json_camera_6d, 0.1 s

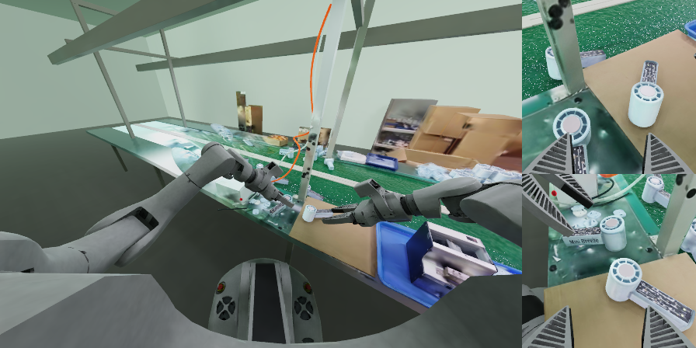R 282 168 592, -49 34 80, 74 -33 59, 74. L 116 119 678, 64 46 62, 43 46 -78, 75. Base. Camera 557, 1 -87 -50
{"right": {"position": [0.282, 0.168, 0.592], "rotation": [-0.471, -0.877, 0.091, 0.737, -0.334, 0.588], "gripper": 0.074}, "left": {"position": [0.116, 0.119, 0.678], "rotation": [0.640, -0.763, -0.093, 0.428, 0.455, -0.781], "gripper": 0.075}, "base": [0.000, 0.000, 0.000]}

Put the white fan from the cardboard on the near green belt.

{"right": {"position": [0.282, 0.168, 0.592], "rotation": [-0.471, -0.877, 0.092, 0.737, -0.334, 0.588], "gripper": 0.074}, "left": {"position": [0.116, 0.119, 0.678], "rotation": [0.640, -0.763, -0.092, 0.429, 0.454, -0.781], "gripper": 0.074}, "base": [0.010, -0.001, 0.016]}
